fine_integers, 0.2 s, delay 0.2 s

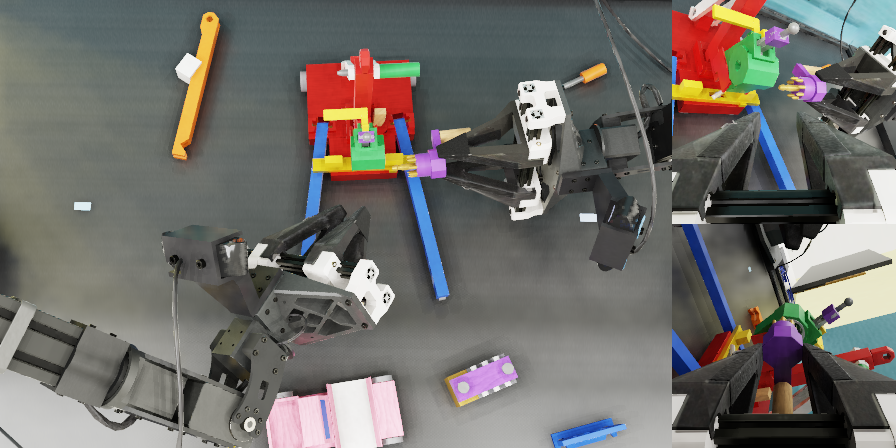R 105 -100 103, -14 99 -5, 29 9 95, 25. L 42 -5 132, 85 -45 -27, -22 -77 60, 23. Camera -149 -10 780, 27 2 -96, 3 -100 -1
10511,-10021,10284,-1790,-20713,-19288,2519,4182,-530,13238,20753,1903,13283,2330

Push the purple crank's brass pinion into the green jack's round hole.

11743,-9441,10104,-3259,-19984,-19393,0,4182,-531,13271,20760,1917,13293,2442
